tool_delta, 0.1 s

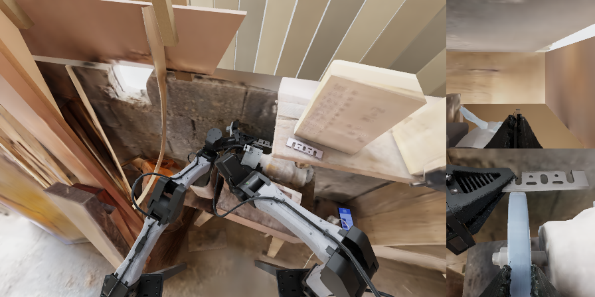R 115 615 303, 34 56 76, 92 -2 -40, 15. L 144 645 421, 98 -5 19, -5 -100 1, 4. Camera 785, 1 87 50, 100 -1 0

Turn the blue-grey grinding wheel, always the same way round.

R498500491497496497523 L500497499500500499496
